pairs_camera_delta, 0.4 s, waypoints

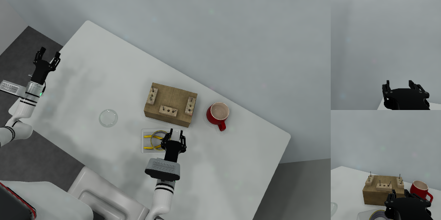R 40 87 813, 20 -74 65, 98 17 -10, 30. L -473 -234 910, 33 -93 14, 94 32 -14, 62. Camera 986, 1 -28 -96

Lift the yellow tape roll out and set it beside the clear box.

R: position x=-48 y=+6 z=+36 rotation rx=-23.9 ry=-7.5 rz=+9.3 grip=-1
